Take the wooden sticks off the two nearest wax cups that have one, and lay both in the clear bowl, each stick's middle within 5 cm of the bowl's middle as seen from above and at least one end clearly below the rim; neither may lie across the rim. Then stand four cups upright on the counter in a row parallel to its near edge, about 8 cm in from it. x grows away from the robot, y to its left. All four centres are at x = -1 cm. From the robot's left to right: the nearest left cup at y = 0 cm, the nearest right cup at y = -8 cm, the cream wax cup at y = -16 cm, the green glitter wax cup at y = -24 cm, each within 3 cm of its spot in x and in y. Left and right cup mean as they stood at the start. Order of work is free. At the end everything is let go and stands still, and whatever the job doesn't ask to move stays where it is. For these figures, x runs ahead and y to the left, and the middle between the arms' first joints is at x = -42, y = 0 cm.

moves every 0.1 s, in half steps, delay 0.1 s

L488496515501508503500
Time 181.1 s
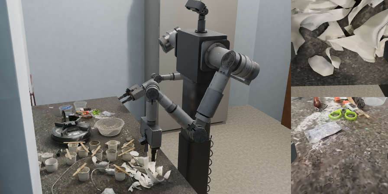C520 R454709789415542468465502594080e590678851 L502701587497600501465498594080e560679600

R497496497 L473492533502516505500
R497496497 L450488563506536513500
R498496499 L431484586510554520500
R498496499 L429486591509560522500
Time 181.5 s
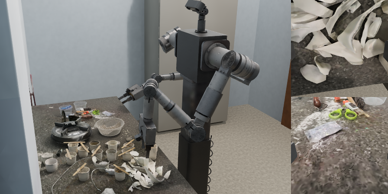C520 R454709789415542468465502594080e591677851 L493699598490599506489493599080e558678601

L430490587508562524500e493492491
R499496497 L436496583511564523500e495492485
R499496497 L441500574509564522500
L439500576509562522500
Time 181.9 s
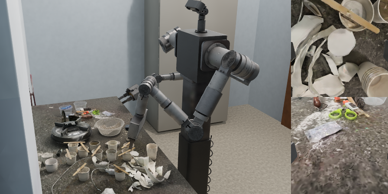C520 R454709789415542468465502594080e591677851 L479698616479596521538488592080e555676600

L440500578509562522500
L437500581509564522500
L433500584509564522500
L429508589509558522500
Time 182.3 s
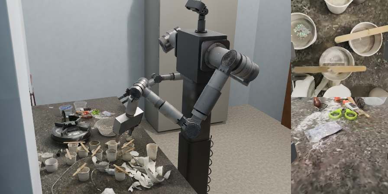C520 R454709789415542468465502594080e591677851 L466699632478590537578493563080e550672600

L426514592510556520500
L450522567506536513500
L472524537504514506500
L489516519503506503500
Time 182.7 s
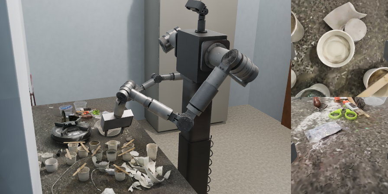C520 R454709789415542468465502594080e590678851 L455702644480587546591499540080e543667602

L497502509
L498496506
L498498506
L500498506
L500496506
L499496504
L499496504
L498498506
L498498506
L501496504
L501496504
L498498506
L498498506
L499498504
L499496504
L499496504
L500496506
L500498506
L498498506
L499496504
L499496504
L499498504
L498498506
L500498506
L494508511
L488520515
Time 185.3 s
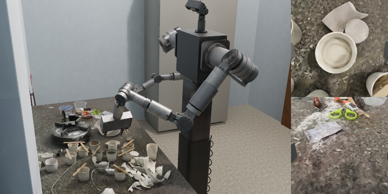C520 R454709789415542468465502594080e590678851 L454705645481586547592500539080e543667604

L490546516
L493564514502504501500
L498554510
L501536509
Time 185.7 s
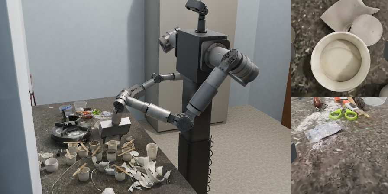C520 R454709789415542468465502594080e590678851 L452714647481586547592500538080e544668605

L500516506502500501484
L500504506502500501484
L498496506501500503481e503500491
L500496506501502503486e502498488
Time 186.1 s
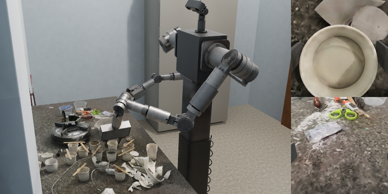C520 R454709789415542468465502594080e590678851 L452718648481586547592499538056e544669606

L500498500502502501495
L499498502502500501495
L499498504501500503495
L498498506501500503505
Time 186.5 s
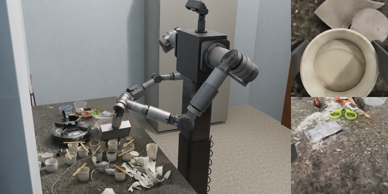C520 R454709789415542468465502594080e590678851 L452718648481586547593500538056e544669604

L499498504
L501498504
L500498506
L498498506
L498496506
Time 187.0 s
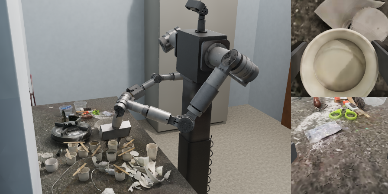C520 R454709789415542468465502594080e590678851 L452718648481586547592500538056e544669604

L498496506
L499496504
L499496504
L498496506
L498498506
L498498506
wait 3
L499480502500502500507
L502464501
L500428513502496501500
L502398524502494501500
L506418570499490502500
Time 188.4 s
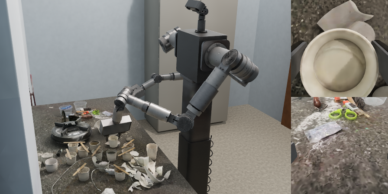C520 R454709789415542468465502594080e590678851 L453708649481586547592499540056e543668605

L513452611499484504500
L523482636501484503500
L527496637502482501500e508526560
L528500640502482501500e506518555
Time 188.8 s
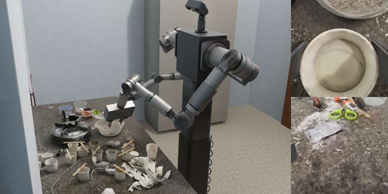C520 R454709789415542468465502594080e590678851 L456699674473586543584500554056e543671618

L526500633500482500500
L527498637502480501500
L527498642502480501500e499504574
L530500641502482501500e493494572
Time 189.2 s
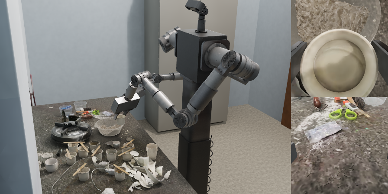C520 R454709789415542468465502594080e590678851 L461700701466586538574499568056e543674633

L524500632499484502500
L525526626500486500500
L525550620501488498500
L517574566
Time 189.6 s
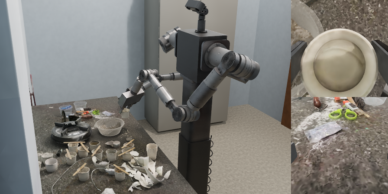C520 R454709789415542468465502594080e590678851 L466705727461586534564499577056e544673645

L503582516
L501564498e539532516
L504542499e536528519
L505518504503500499514
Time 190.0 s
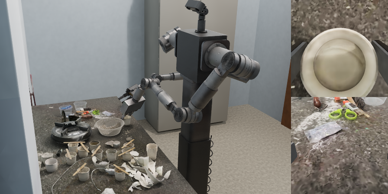C520 R454709789415542468465502594080e590678851 L466717729460586532565501576056e546675646

L502506501502500501512
hold
hold
hold
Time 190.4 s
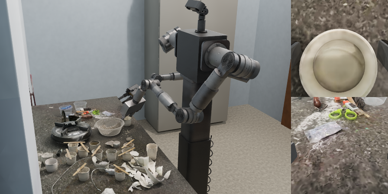C520 R454709789415542468465502594080e590678851 L466718729460586533565500576068e547676647

hold
L500478500
L500458500
L503424475500484500500
L506396449501468498500
L510422419501452498495
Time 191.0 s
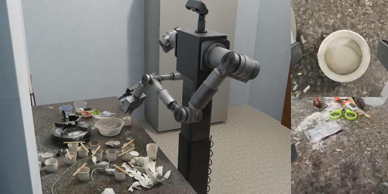C520 R454709789415542468465502594080e590678851 L467705723458587528554499584068e546675647

L512456396501436498495
L520488397502432494492
L520498403502432494494
L519502405500432494492
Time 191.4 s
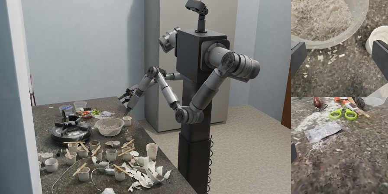C520 R454709789415542468465502594080e590678851 L469698704451587508513499599058e548676647

L518500409502432494494
L514500407501432496492
L515500405499432496494
L517500400500432494493
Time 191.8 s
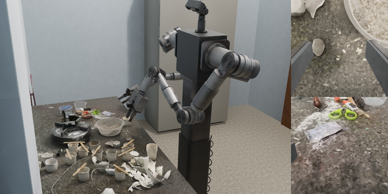C520 R454709789415542468465502594080e590678851 L474699681459589482456498590046e549677647

L517498395500430494495
L517506387501434496500
L516514378499438496500
L514528414499462496500
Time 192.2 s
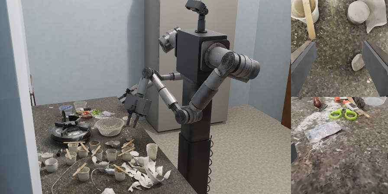C520 R454709789415542468465502594080e590678851 L477700660473590467422499562041e547677645

L508532454501486498500e507512458
L505520481e501506467
L500506487
hold
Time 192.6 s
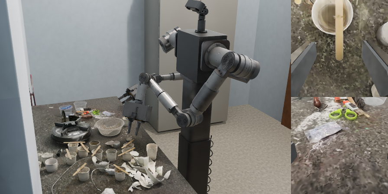C520 R454709789415542468465502594080e590678851 L480705651480591464414501551041e549678639

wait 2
L499512497500500500493
L498526493500502500493
L501546492500502500492
L503560492500500500494
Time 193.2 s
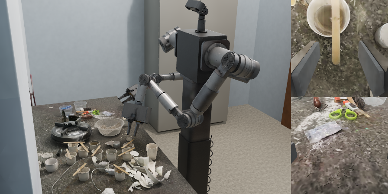C520 R454709789415542468465502594080e590678851 L478709650478591464415500553030e550680637

L504548495e514512479
L503532497e504504482
L501514496498500499488
L503504499498500499488
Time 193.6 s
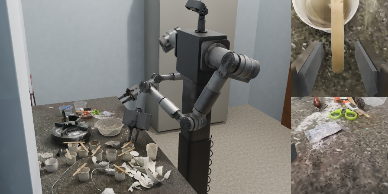C520 R454709789415542468465502594080e590678851 L479716649478591464415500552025e553682635

L500500500500500500487
L500500500500500500491
hold
hold
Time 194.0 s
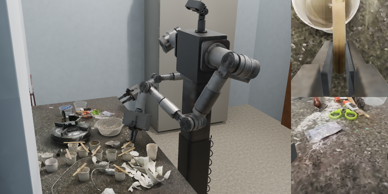C520 R454709789415542468465502594080e590678851 L479716649478591464415501552009e552681635

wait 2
L499480502500500500495
L499460502500500500495
L480434533503520499495
L464418564503538497507
L449440588503554497500
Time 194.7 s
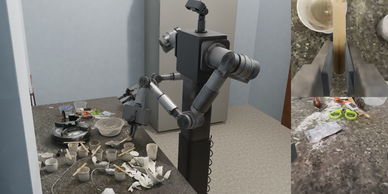C520 R454709789415542468465502594080e590678851 L476705655476592468423502563009e547677636

L441472604504564495500
L444490601504566495500
L447492600504566495500
L446500602505566493500
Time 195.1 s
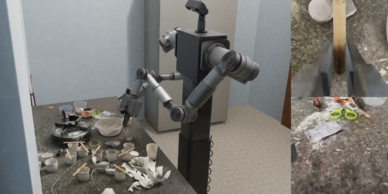C520 R454709789415542468465502594080e590678851 L465703677469594485463502593009e538668639

L442504609505566493500e453440513
L451534589501546496500
L459562566501528498500
L480562531499514497500
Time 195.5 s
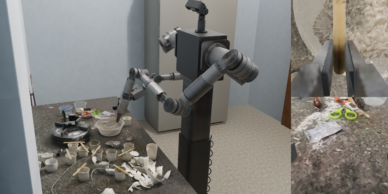C520 R454709789415542468465502594080e590678851 L455711697470595500499499600009e531660641

L493544502
L500524500499500502514
L503510499500500500513
L501502498500500500505
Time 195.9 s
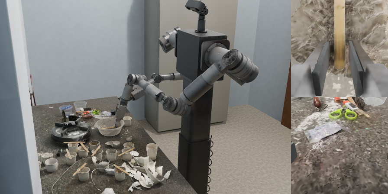C520 R454709789415542468465502594080e590678851 L454716697469595499500501600022e530659641

hold
hold
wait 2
L500480500
L500460500
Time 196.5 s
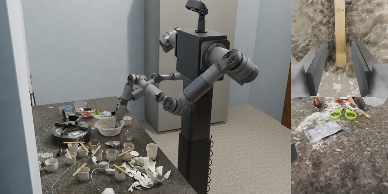C520 R454709789415542468465502594080e590678851 L454715698469595500500501600022e530658639

L510430472500514500500
L519406443501528503500
L523434406504546508520
L531468386504562508520e542544366
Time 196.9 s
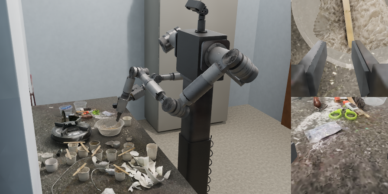C520 R454709789415542468465502594080e590678851 L458699689468594508523499597036e531659627

L537496373502564505522e558546370
L538504384506562506516
L537506381504564506521
L537504375502564507516e558500381
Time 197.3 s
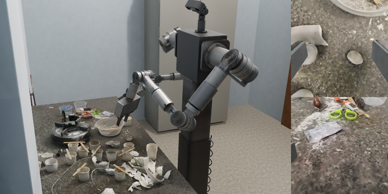C520 R454709789415542468465502594080e590678851 L467699666474593527568498573069e541663601

L536510371502558507509e564498393
L539520374505554504505
L528530406502530501500
L513534441
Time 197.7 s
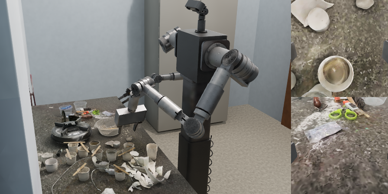C520 R454709789415542468465502594080e590678851 L473701643482591537590500543078e551662583

L507522479
L505508493
hold
hold
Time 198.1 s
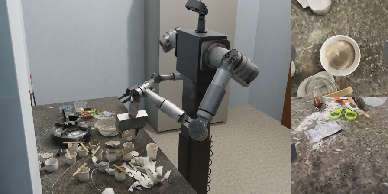C520 R454709789415542468465502594080e590678851 L474704641483591537591500542078e554663579

L500514500
L502528501
L504552501
L504570501
L506558502
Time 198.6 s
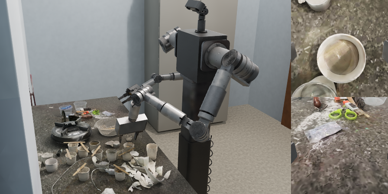C520 R454709789415542468465502594080e590678851 L474713641482591537590500543078e557666580

L506540502
L502518501500502500486
L502506501500502500486
L500500500500500500482
